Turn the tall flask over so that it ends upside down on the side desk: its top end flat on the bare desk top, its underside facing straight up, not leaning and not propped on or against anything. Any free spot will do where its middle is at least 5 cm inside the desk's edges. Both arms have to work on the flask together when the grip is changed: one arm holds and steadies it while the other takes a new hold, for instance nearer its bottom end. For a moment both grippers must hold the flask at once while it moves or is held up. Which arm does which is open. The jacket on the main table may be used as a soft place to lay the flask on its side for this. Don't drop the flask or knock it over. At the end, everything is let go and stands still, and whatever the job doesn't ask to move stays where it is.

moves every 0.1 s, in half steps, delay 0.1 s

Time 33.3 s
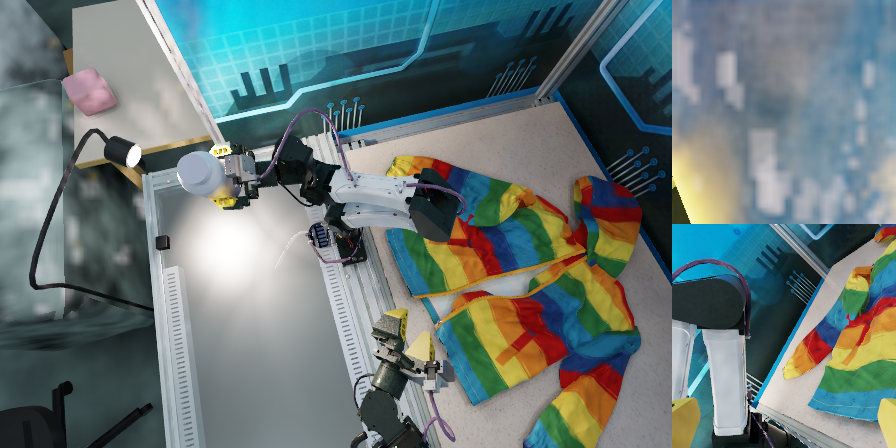C569 R536680270547506588556575465093 L430672341401494484488461591084

R445476505517500521500 L501576459518470482490
R441478504517500521500 L504572455519468485490
R438478505518500524500 L505572454521466485490
R445482505515500521500 L503572459515470483490
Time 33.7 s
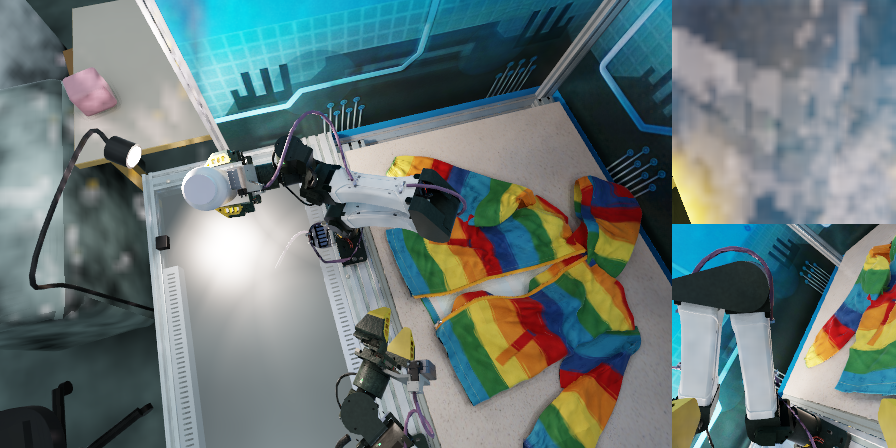C569 R526678271543504590551581472093 L431672336404495472478449583084

R441482504514500523500 L504572455516468486490
R435480502516500523500 L503570451518464486490
R443482503513500520500 L501570459515468485490
R437486503511498520500 L502570455516466488490
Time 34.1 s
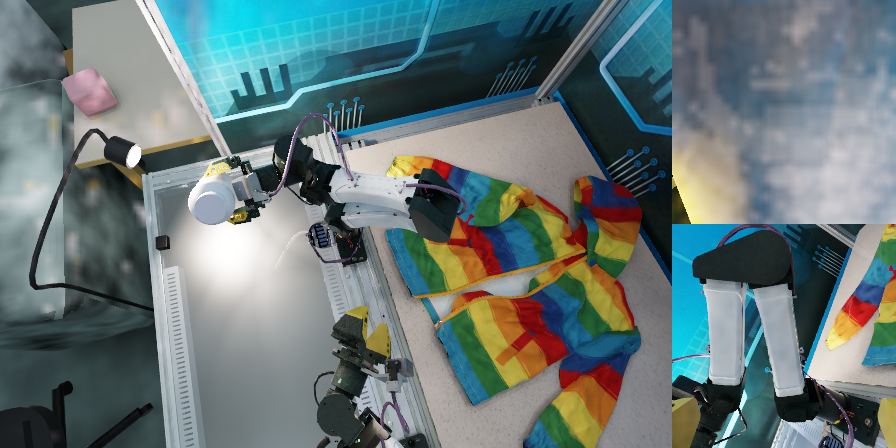C569 R515677272539502592545587479093 L432673331408496461471438573084

R435484502512498522500 L504566449517462490490
R441488502511498520500 L504560455515466490490
R435492500509498519500 L507556452516464494490
R432492499509498521500 L508550448519462499490
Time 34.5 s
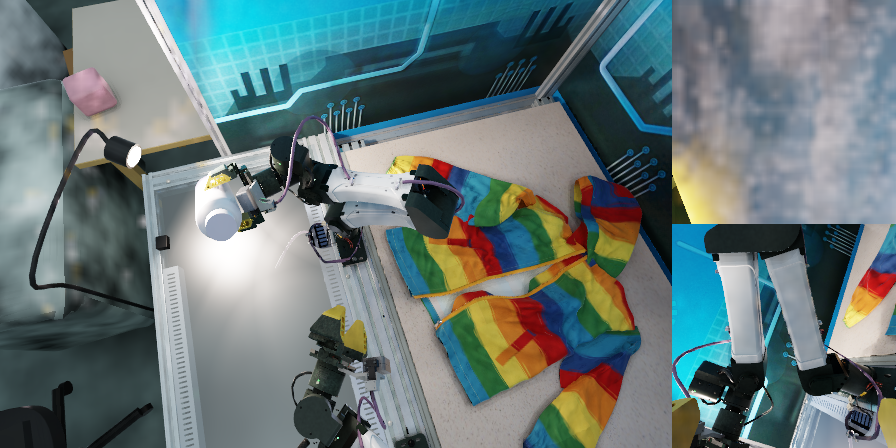C569 R504676272536501593538591485093 L434675326414499450465430562084

R439490502507498519500 L505550454514466496490
R434494500507496519500 L508544450516464501490
R432498499507498519500 L510538449518464503490
R440498500506498516500 L508538457514468502490
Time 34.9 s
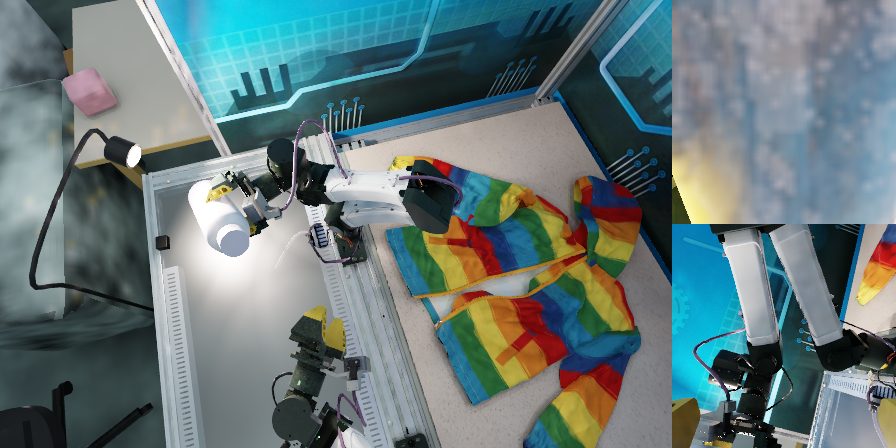C569 R494675273532500595530595490093 L435676320421500439462422549084

R432498497505498518500 L511534453515466504490
R430496497505498520500 L512532451519464507490
R438498499504498516500 L508532458515468504490
R432508497501496511500 L511532455515464506490
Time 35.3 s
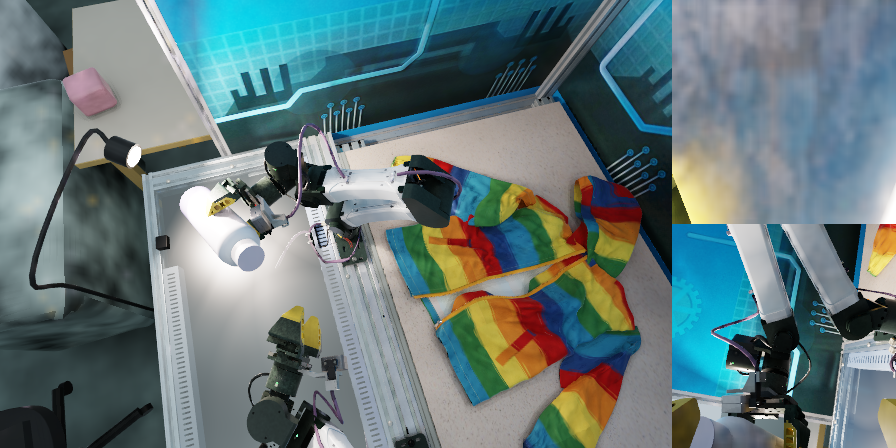C569 R483674273529499596519598495093 L438676314429500429464414536084

R428512498502496509500 L511532453516464509490
R436510498500498506500 L510534457513468506490
R428510496500496508500 L513532454512466508490
R426506496501496513500 L513530454514464510490
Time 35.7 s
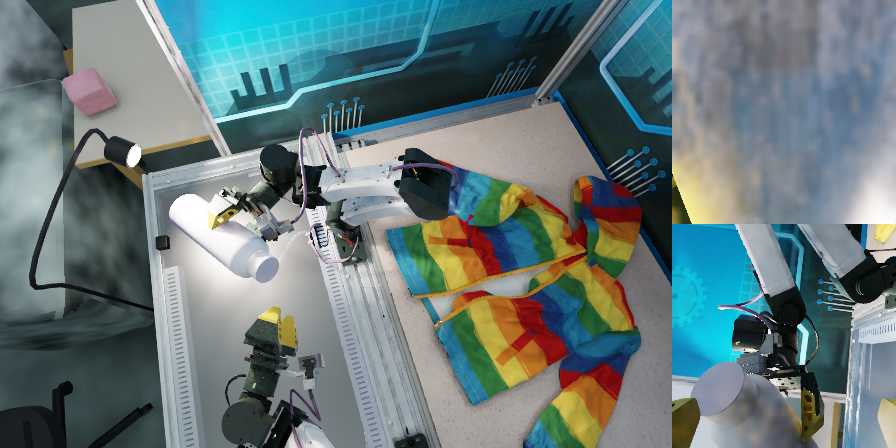C569 R473674273526499597512599498093 L440675308439499421471407524084

R436508498500498508500 L510532459511468505490
R440516498499496504500 L513532456512466508490
R449520498498498501500 L514534452513464512490
R459516499 L509538461511470505490
